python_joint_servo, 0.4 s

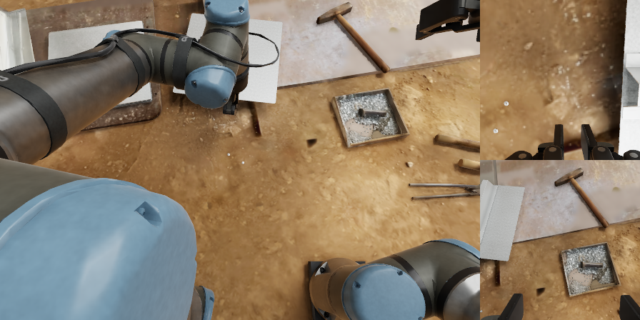R joints -74 -55 -110 -78 83 16, 379 -314 438, 48 0 -88, -2 -100 -1, 87. L joints -102 -101 -115 -55 89 -95, 454 12 104, -1 0 -100, 99 -12 -1, 19. Camera 57 0 758, 35 -1 -94, 0 -100 1
right.servo_j([-1.285, -0.965, -1.922, -1.364, 1.453, 0.272])
right.gripper.move(0.087)
left.servo_j([-1.781, -1.756, -2.006, -0.967, 1.547, -1.664])
left.gripper.move(0.019)

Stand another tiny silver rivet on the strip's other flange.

left.servo_j([-1.801, -1.666, -2.260, -0.800, 1.546, -1.683])
